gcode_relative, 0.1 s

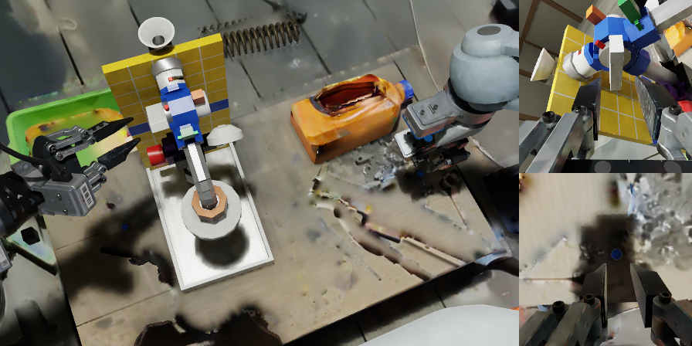R 360 -384 52, 0 0 -100, 100 0 0, 22. L 474 50 300, 33 -89 -30, -59 5 -81, 29. Camera 100 30 984, 35 -15 -92, -39 -92 0

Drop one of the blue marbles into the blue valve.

T1 G91 G1 X0.6 Y0.0 Z-7.9 A0.0 B0.0 C0.0 S21.5
T2 G91 G1 X2.4 Y-5.4 Z-1.6 A0.0 B0.0 C0.0 S27.9
